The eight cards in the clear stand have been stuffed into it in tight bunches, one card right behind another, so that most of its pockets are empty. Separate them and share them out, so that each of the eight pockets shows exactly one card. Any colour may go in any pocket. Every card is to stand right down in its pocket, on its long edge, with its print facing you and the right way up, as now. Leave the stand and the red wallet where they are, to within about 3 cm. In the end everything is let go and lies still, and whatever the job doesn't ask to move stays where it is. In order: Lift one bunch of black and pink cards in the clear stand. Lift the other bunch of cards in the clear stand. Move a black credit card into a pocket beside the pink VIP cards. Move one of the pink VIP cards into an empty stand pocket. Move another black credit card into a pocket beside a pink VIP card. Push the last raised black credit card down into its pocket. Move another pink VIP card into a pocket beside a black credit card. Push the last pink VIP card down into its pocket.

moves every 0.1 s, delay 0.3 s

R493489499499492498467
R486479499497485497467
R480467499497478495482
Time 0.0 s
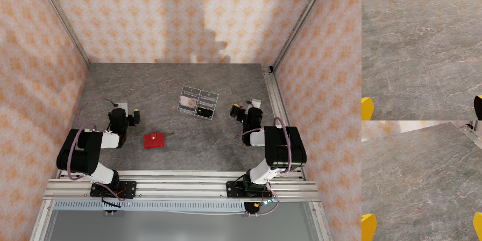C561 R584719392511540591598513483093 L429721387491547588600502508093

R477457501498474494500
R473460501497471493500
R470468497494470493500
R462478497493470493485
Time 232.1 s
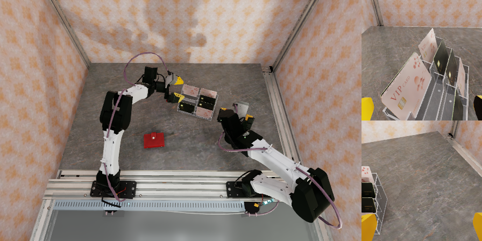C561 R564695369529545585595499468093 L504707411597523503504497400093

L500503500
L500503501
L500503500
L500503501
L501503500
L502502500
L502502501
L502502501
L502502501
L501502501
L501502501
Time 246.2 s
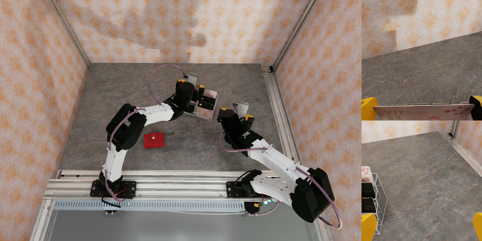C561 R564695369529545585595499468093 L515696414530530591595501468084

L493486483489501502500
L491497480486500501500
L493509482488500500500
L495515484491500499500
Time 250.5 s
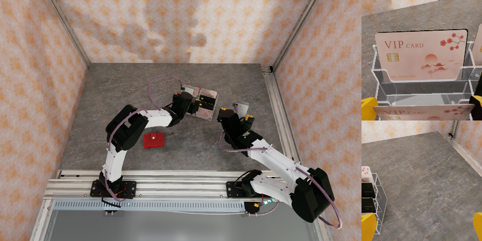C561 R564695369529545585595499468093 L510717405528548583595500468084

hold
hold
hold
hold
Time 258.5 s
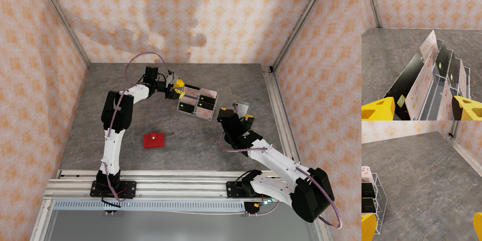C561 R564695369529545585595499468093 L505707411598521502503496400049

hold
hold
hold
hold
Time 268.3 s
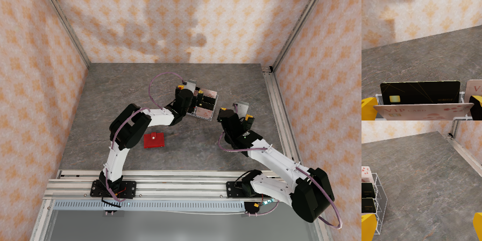C561 R564695369529545585595499468093 L515707412530530591595501468084

L498439501503500498500
L497441500503500497500
L496447499503500498500
L495458495500500499500
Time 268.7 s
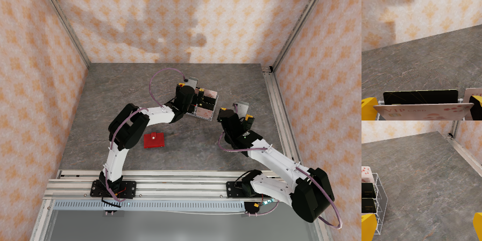C561 R564695369529545585595499468093 L515702413530532590595502468084

L494465493497500500500
L493471492492500502500
L493474491488500502500
L493480492486500502500
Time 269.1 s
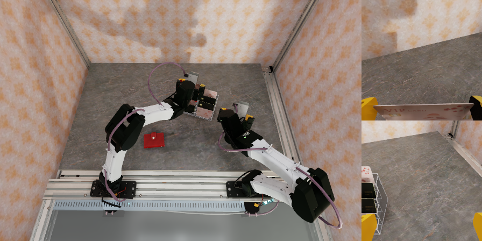C561 R564695369529545585595499468093 L515695413530532590595502468084

L492488491485500502500
L491498492488499501500
L491505494491499500500
L492507495494499500500
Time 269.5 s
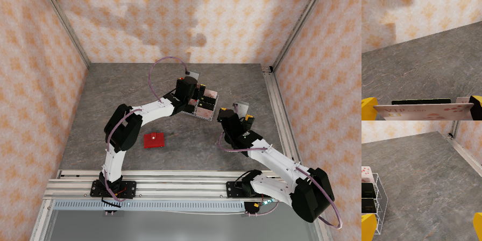C561 R564695369529545585595499468093 L516695412528543586594503467084

L494507497496499499500
L493510497497499499500
L493512498497499499500
L494510499
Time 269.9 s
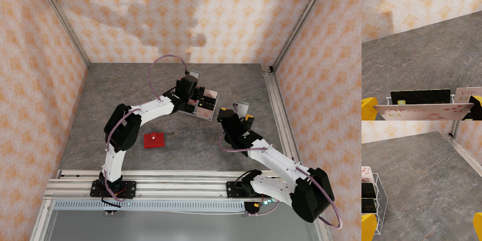C561 R564695369529545585595499468093 L515697411528549583594502467084

L496505502
L497505502
L497508502
L497507502
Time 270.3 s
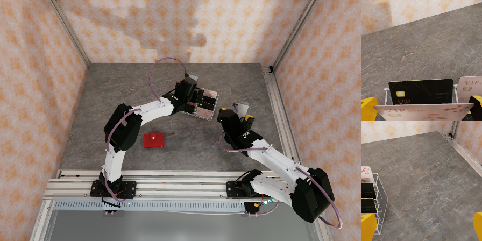C561 R564695369529545585595499468093 L514701410528551581594502466084

L497506502
L497503502
L497502502
L497502502
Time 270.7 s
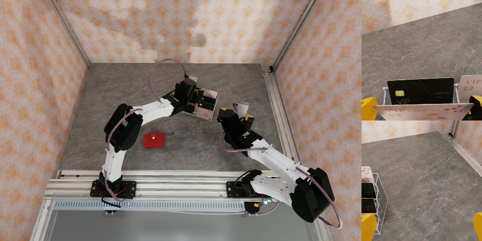C561 R564695369529545585595499468093 L514703410528551581594502466084

L496503502
L497503501
L498502500
L499501500
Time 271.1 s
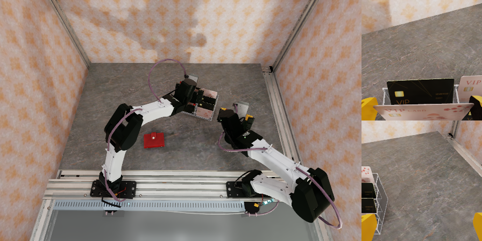C561 R564695369529545585595499468093 L514703410529550582594501466084

hold
hold
L500503500
L500506501
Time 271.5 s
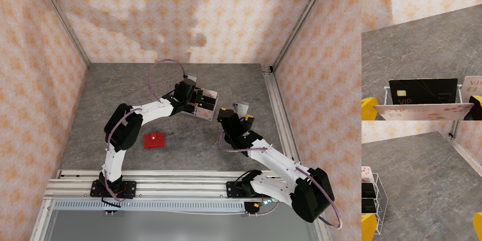C561 R564695369529545585595499468093 L513703411528551581595500467084

L500509502
L500507502
L499506501
L500505500
L500506500
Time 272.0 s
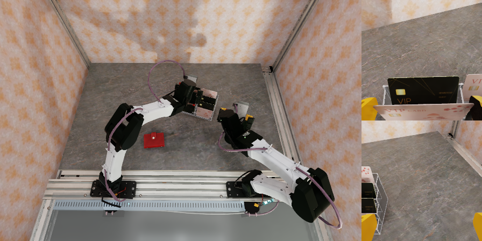C561 R564695369529545585595499468093 L513705411528551581595500467084

L500507500
L500508500
L500507500
L501507500
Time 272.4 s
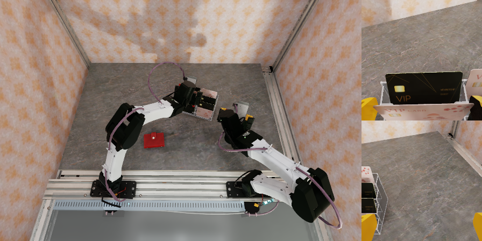C561 R564695369529545585595499468093 L513708411528551581595500467084

L501505500
L501506500
L501506500
L501504500
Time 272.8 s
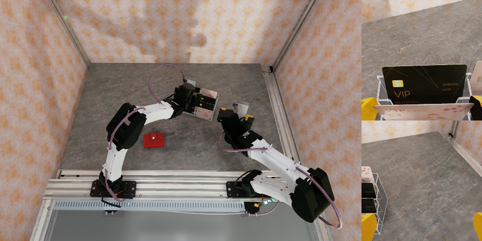C561 R564695369529545585595499468093 L513711410528552581595500467084

hold
hold
hold
hold
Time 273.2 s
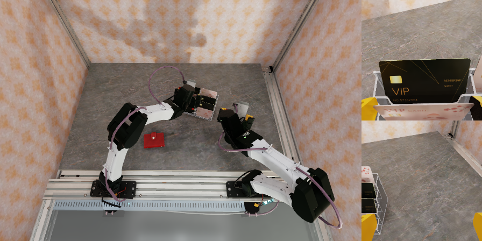C561 R564695369529545585595499468093 L513713410528551581595500467084

hold
hold
L500500499500500501514
L500500499500500501508
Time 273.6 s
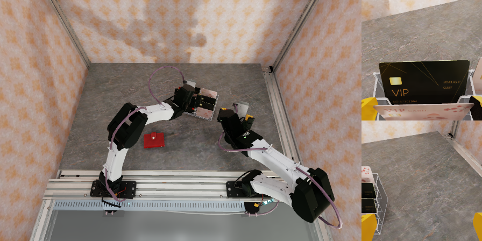C561 R564695369529545585595499468093 L513712410528551581595500467084

L500500499500500501506
hold
hold
hold
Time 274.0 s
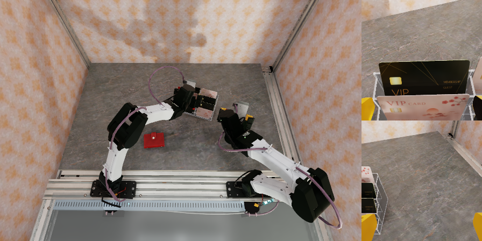C561 R564695369529545585595499468093 L513712410528551581595500467092

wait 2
L498488496
L496475491
L490465486
L484454482502499500500
L474449479504499498500
L466452478505499498500
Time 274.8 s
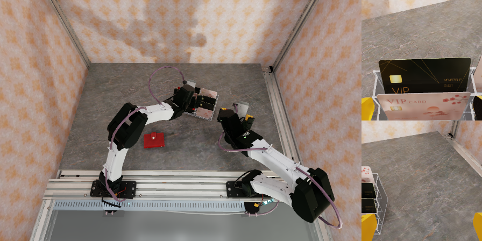C561 R564695369529545585595499468093 L512713410528552581595500467092

L468464483504499498500
L467470485505499499500
L466473487505500498500
L467472487506501498500
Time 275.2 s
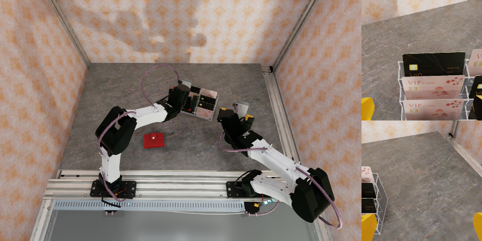C561 R564695369529545585595499468093 L506704403528552581595500467092

L480467493507502496500
L486465495508502495500
L489468495507503495500
L487472493506503496500
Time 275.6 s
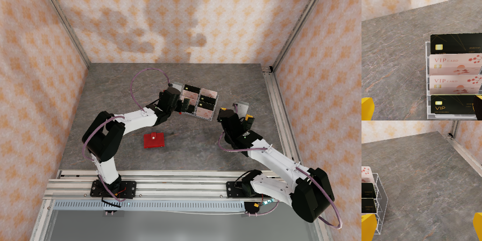C561 R564695369529545585595499468093 L494704398524553581595502470092

L487472495506502496500
L490471495507502496500
L492473496507502496500
L493473496506503497500
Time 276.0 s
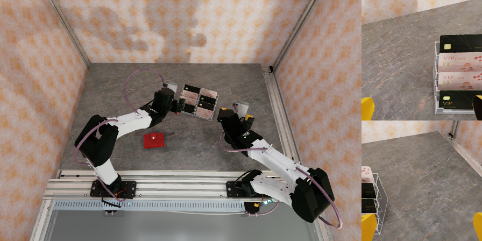C561 R564695369529545585595499468093 L489701396525551582596502470092

L493473497506502497500
L492473497506502497500
L494475497506502497500
L496477498505502497500
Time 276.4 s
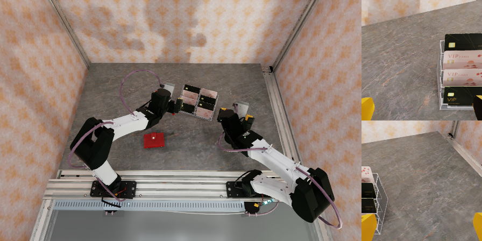C561 R564695369529545585595499468093 L486700395525550583596502470092

L499477499505503497500
L500477499505503496500
L500477499505502497500
L500477499505502497500
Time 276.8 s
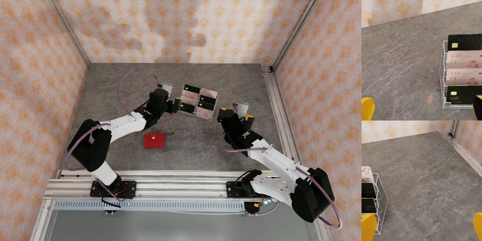C561 R564695369529545585595499468093 L485699395525550583596502471092

L500480499505502497500
L501487500503501498500
L501496501
hold
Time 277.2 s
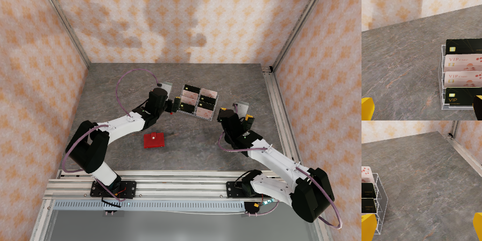C561 R564695369529545585595499468093 L485696394527547584595501469092

L501502500
L500502500
hold
L500502500
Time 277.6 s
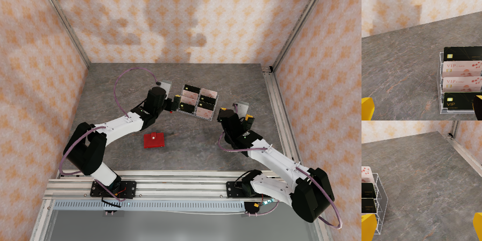C561 R564695369529545585595499468093 L485693394528545585595500469092

hold
hold
hold
hold
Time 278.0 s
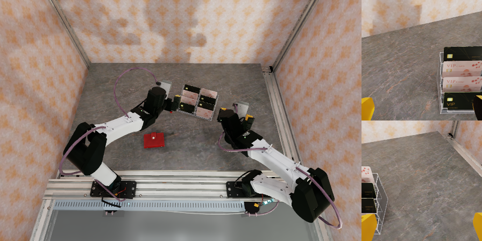C561 R564695369529545585595499468093 L485693394528545585595500469092

hold
hold
hold
hold
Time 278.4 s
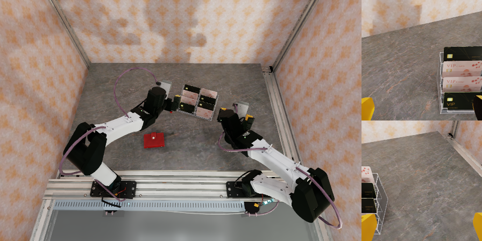C561 R564695369529545585595499468093 L485693394528545585595500469092

hold
hold
hold
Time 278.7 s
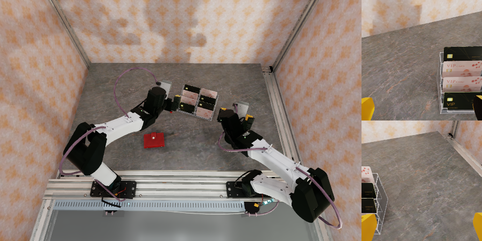C561 R564695369529545585595499468093 L485693394528545585595500469092

hold
hold
hold
hold
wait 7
done
